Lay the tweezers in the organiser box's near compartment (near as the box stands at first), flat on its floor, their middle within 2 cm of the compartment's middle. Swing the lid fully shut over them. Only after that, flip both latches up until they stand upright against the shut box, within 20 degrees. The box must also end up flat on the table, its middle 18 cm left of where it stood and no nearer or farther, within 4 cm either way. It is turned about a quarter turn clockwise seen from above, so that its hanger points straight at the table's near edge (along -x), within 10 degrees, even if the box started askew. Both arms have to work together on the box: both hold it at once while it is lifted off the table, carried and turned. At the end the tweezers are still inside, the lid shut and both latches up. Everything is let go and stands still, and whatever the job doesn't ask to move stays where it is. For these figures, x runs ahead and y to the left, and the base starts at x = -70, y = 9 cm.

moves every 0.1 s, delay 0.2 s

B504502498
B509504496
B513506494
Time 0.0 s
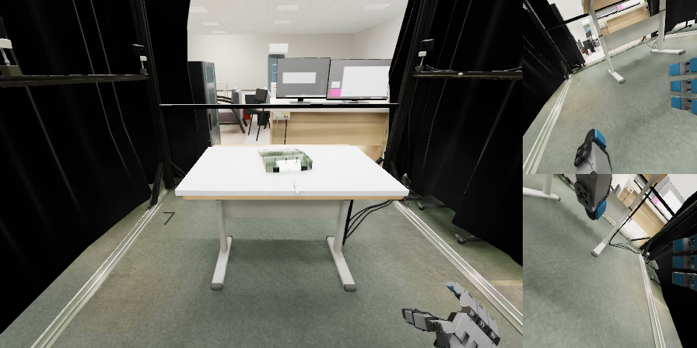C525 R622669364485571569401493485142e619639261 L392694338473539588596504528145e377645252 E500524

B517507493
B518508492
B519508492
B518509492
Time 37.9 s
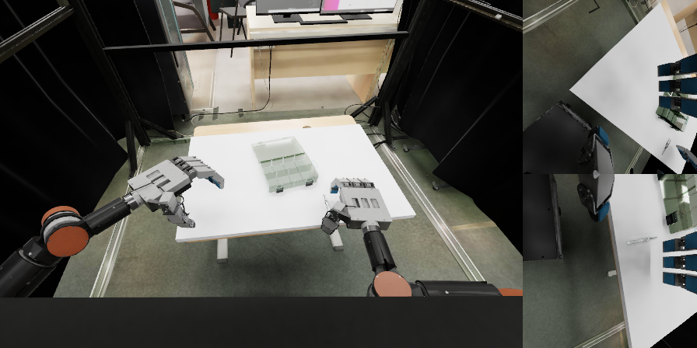C550 R560663343495600495439493421123e629629273 L453645341507600496518503598120e357628262 E500550

R500501500
R500502500
R500502500
R500502500499500500500
R500502500
R499502501
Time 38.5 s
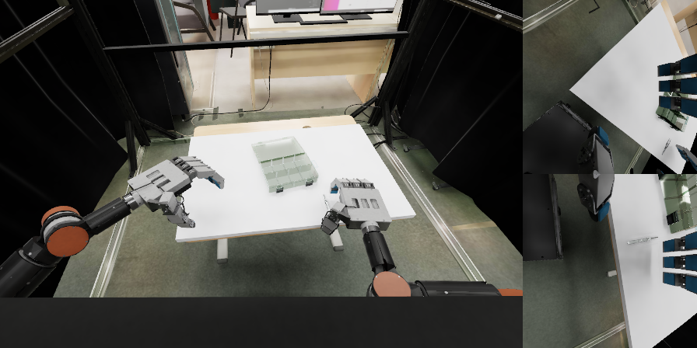C550 R560664343495600495439493421123e629629273 L453645341507600496518503598120e357628262 E500550

R499503501
R500501500
R500501500
R500502500
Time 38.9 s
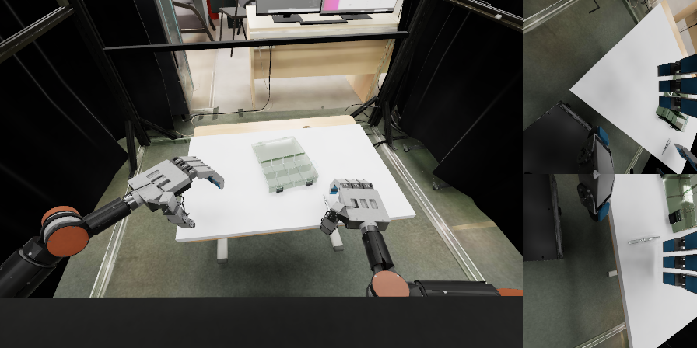C550 R560665344495600494439493421123e629629273 L453645341507600496518503598120e357628262 E500550

R500502500
R500503500
R500503500
R500502500
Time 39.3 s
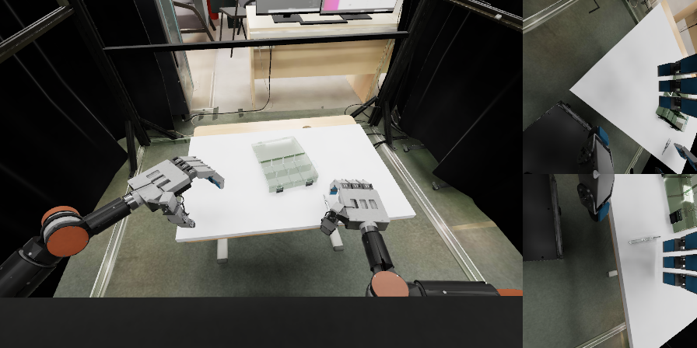C550 R560666344495600494439493421123e629629273 L453645341507600496518503598120e357628262 E500550

R499502500
hold
R500501500
R500502501
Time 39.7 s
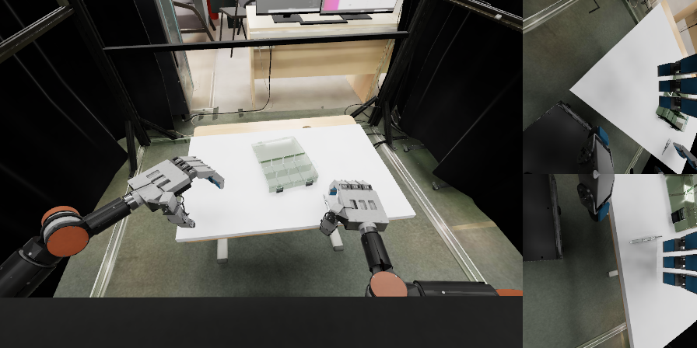C550 R560667344495600494439493421123e628629273 L453645341507600496518503598120e357628262 E500550

R500503501
R500502500
R500502500
R499503500500499501500
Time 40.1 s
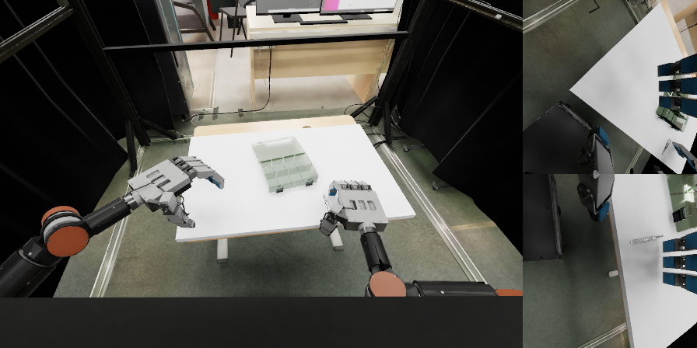C550 R560668344495600494439493421123e629629273 L453645341507600496518503598120e357628262 E500550

R499502500
R501502500
R500503500
hold
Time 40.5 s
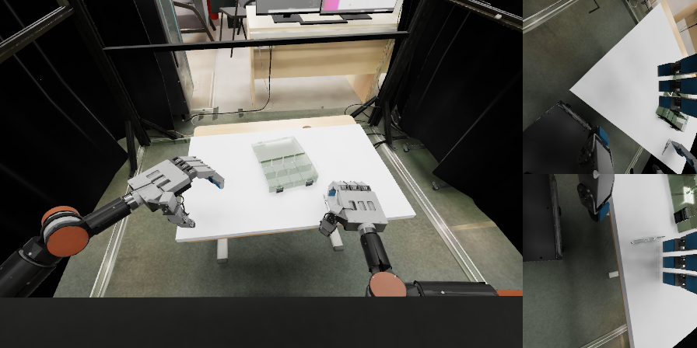C550 R560669344494600494440492420123e629629272 L453645341507600496518503598120e357628262 E500550

R500501500
R500502500
hold
R500501500
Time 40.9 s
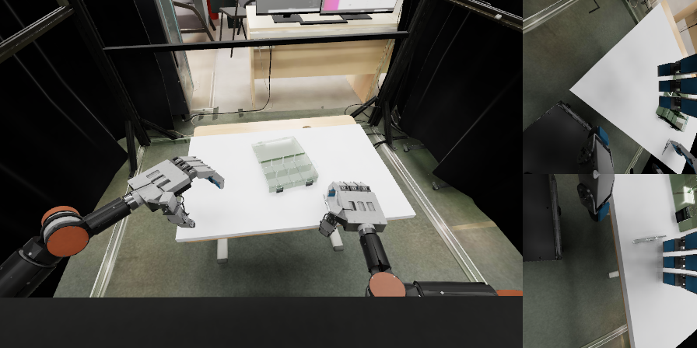C550 R560669344494600494440492420123e629629272 L453645341507600496518503598120e357628262 E500550

R500502500
hold
R500501499
R500500500
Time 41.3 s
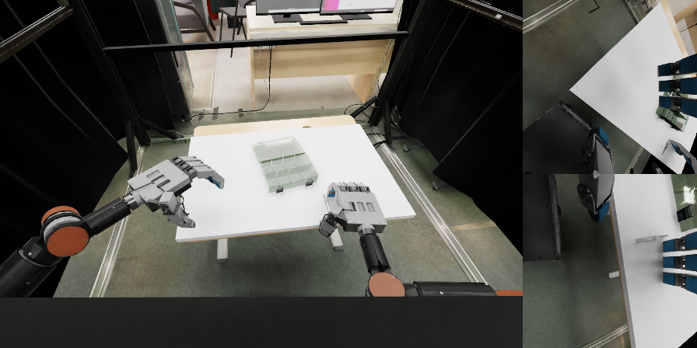C550 R560670344494600494440492420123e629630272 L453645341507600496518503598120e357628262 E500550

hold
R500499499
R500499499
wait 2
R494500499
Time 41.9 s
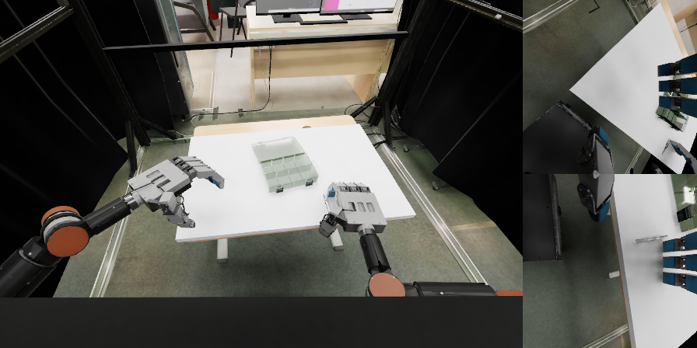C550 R559670344495600494440492420123e628630272 L453645341507600496518503598120e357628262 E500550

R488500498500499499500
R490500499
R491500497501498500500
R489500494501496500500
R492500495500496500500
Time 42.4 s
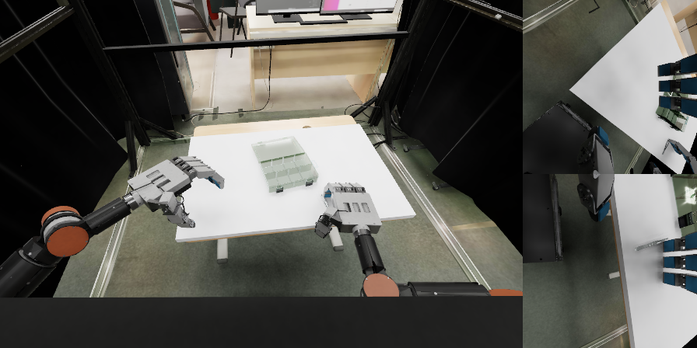C550 R555670343495600495442493419123e626630273 L453645341507600496518503598120e357628262 E500550

R493499494500497500500
R493500492500497500500
R494500493499497500500
R496500493500497500500
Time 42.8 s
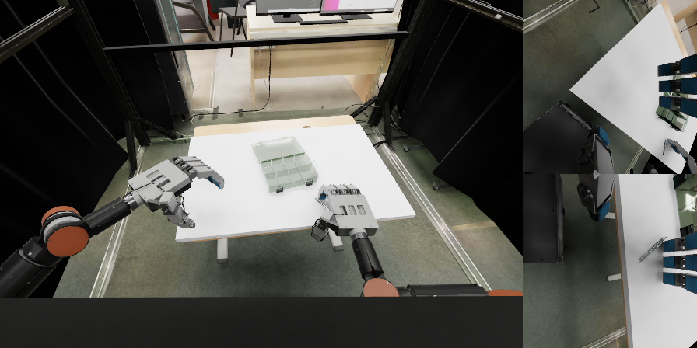C550 R552670340496600495446493416123e626630272 L453645341507600496518503598120e357628262 E500550

R496500492500497500500
R497500492
R497500493500498500500
R498500493
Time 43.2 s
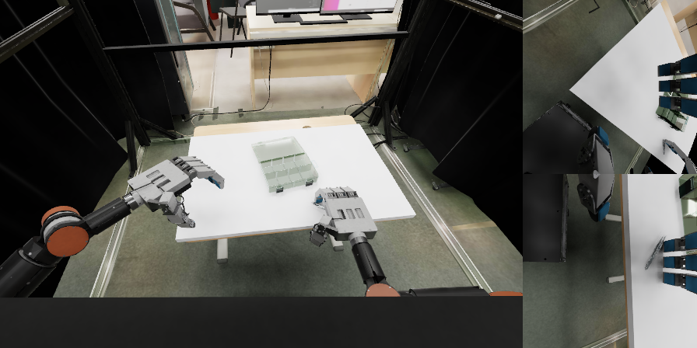C550 R550670337496600494449493414123e627630271 L453645341507600496518503598120e357628262 E500550

R500500494500498500500
R500500495
R500500495
R499500495500499500500
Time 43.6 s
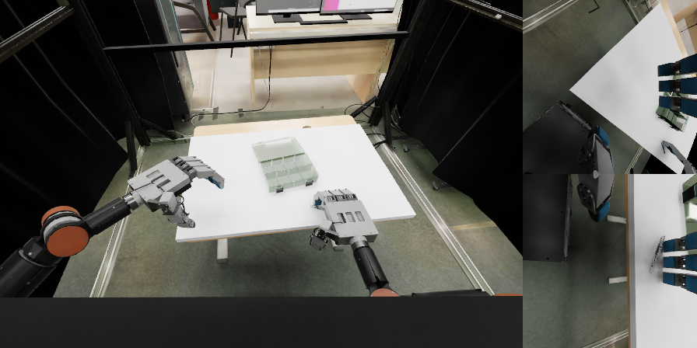C550 R550670334496600494452493413123e628631270 L453645341507600496518503598120e357628262 E500550

R499500496
R500500497
R500499497500499500500
R500499497
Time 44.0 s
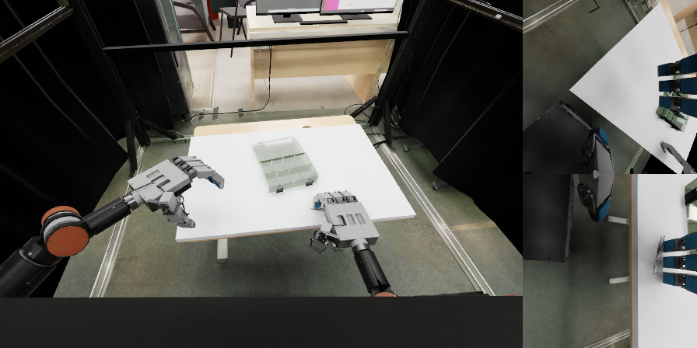C550 R550670333496600494452493412123e628631270 L453645341507600496518503598120e357628262 E500550

R501500497
R501500497
R500500498
R500500498
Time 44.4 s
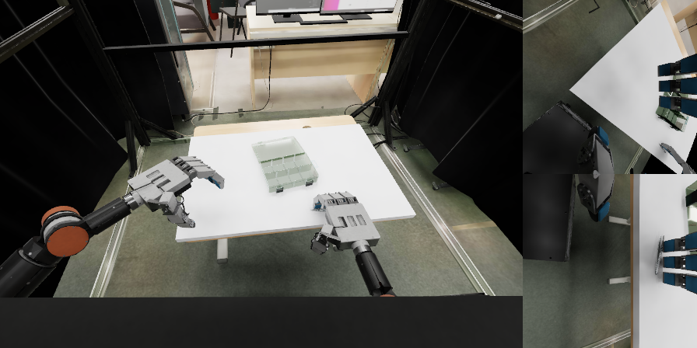C550 R550670332496600494453493412123e629631269 L453645341507600496518503598120e357628262 E500550

R500500497
R500500497
R500500498500499500500
R500500498
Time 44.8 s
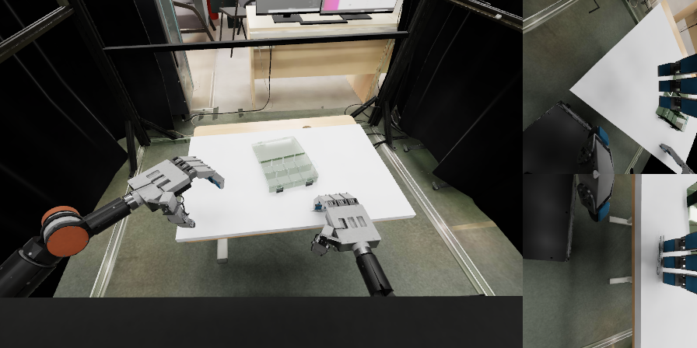C550 R550670331496600494453493412123e629631269 L453645341507600496518503598120e357628262 E500550

R501500498
R501500497
R500499497
hold
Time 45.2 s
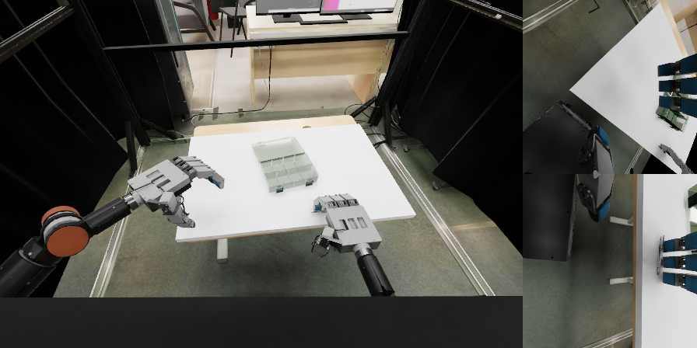C550 R550670330496600494454493412123e630631268 L453645341507600496518503598120e357628262 E500550

hold
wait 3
R501500494
R501500488
R500501492
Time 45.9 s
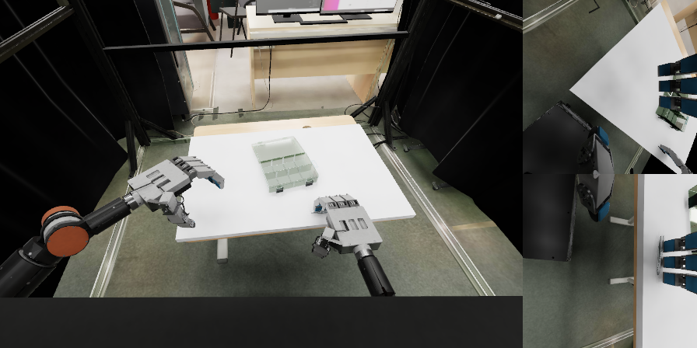C550 R550670328496600494454493411123e630631268 L453645341507600496518503598121e357628262 E500550

R501501492499499501500
R501500488
R501500492
R500498501
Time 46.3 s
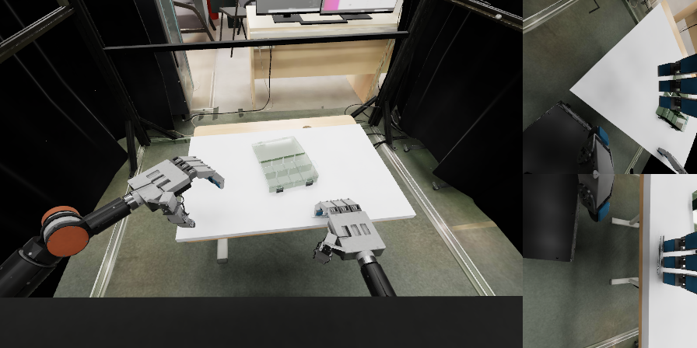C550 R550670324495600494455492411123e631632266 L453645341507600496518503598121e357628262 E500550

R500495507
R502491508502498500500
R504490508503497499500
R509495507504494499500e518495498
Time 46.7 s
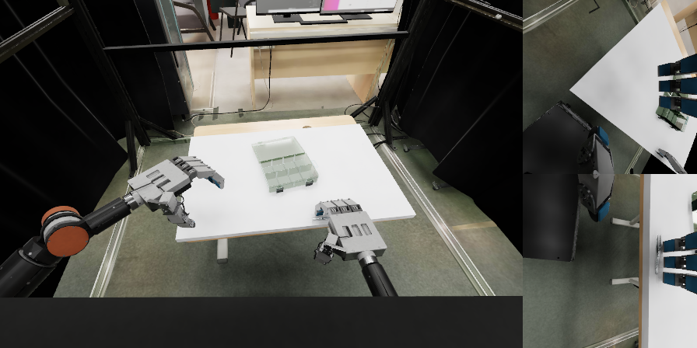C550 R551668325495600494456493410123e633631266 L453645341507600496518503598121e357628262 E500550

R512498506505492499500e527493496
R513500505504494498500
R509499508504494499478
R508500511505493499478
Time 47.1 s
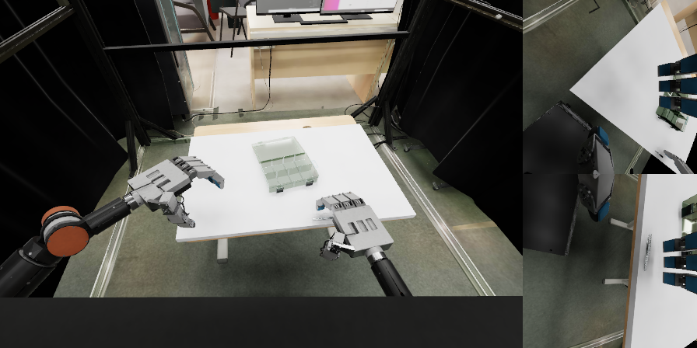C550 R555666328497600501466500406112e642628267 L453645341507600496518503598121e357628262 E500550

R508500513506493498500
R507499511505494498500
R506499512504494499477
R505500514504494499477
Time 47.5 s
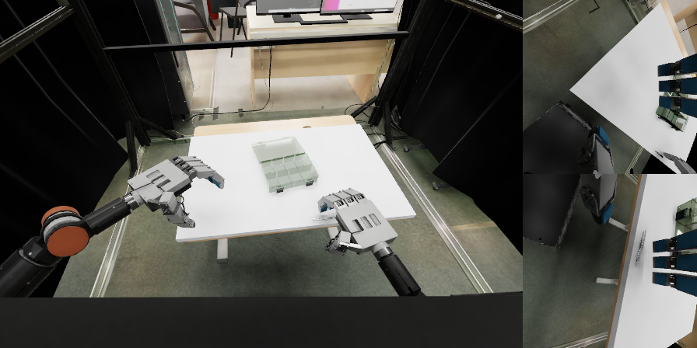C550 R557666333498600508476508403089e648624270 L453645341507600496518503598121e357628262 E500550

R505500514505494498500e510492504
R504499514505493499500e510491504
R504499509502497499500
R503500509503497498478
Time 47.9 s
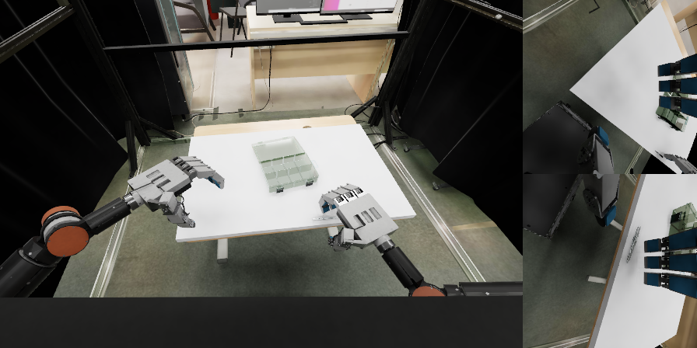C550 R559666338498599514485514402075e652620272 L453645341507600496518503598121e357628262 E500550

R500501511504494499478
R502502512504494499500
R503501511504495499500
R502501509503496499500
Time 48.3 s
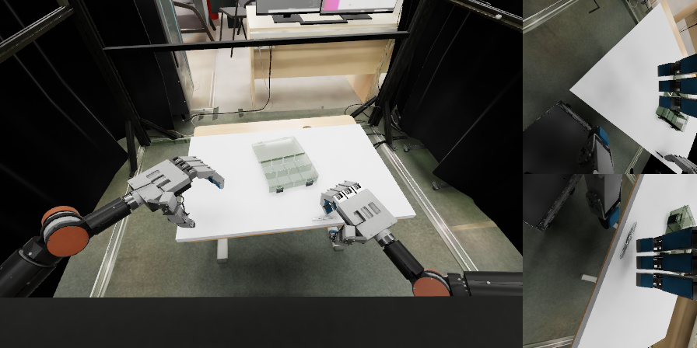C550 R559667342498598518492518402051e654618275 L453645341507600496518503598121e357628262 E500550

R501502508503496499480
R501502507503496499480
R500503507503496499500
R500502507503497499500
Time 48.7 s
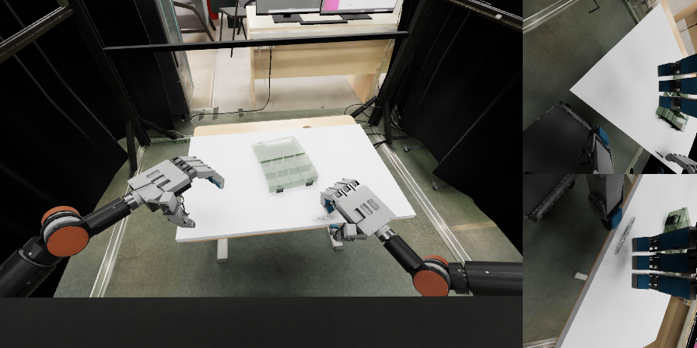C550 R559668345498597523499523403028e654615278 L453645341507600496518503598121e357628262 E500550

R500502506502497499500
R500502505502497500500
R500501504502498500500
R500501503501498499500
